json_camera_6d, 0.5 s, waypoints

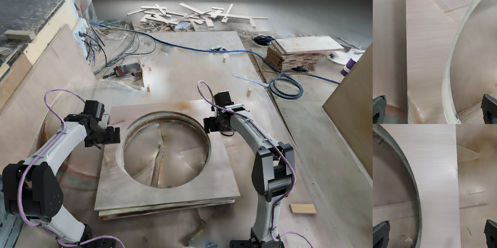R 142 18 925, -8 23 97, 99 -7 10, 89. L -342 72 868, -2 31 95, 99 -12 6, 88. Camera 886, 2 -64 -77
{"right": {"position": [0.142, 0.018, 0.925], "rotation": [-0.092, -0.971, 0.222, 0.993, -0.072, 0.096], "gripper": 0.089}, "left": {"position": [-0.342, 0.072, 0.868], "rotation": [-0.133, -0.944, 0.301, 0.991, -0.120, 0.061], "gripper": 0.088}}

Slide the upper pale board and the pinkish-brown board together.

{"right": {"position": [0.168, 0.050, 0.856], "rotation": [-0.100, -0.978, 0.182, 0.992, -0.084, 0.096], "gripper": 0.090}, "left": {"position": [-0.372, 0.096, 0.806], "rotation": [-0.120, -0.961, 0.250, 0.992, -0.104, 0.076], "gripper": 0.090}}
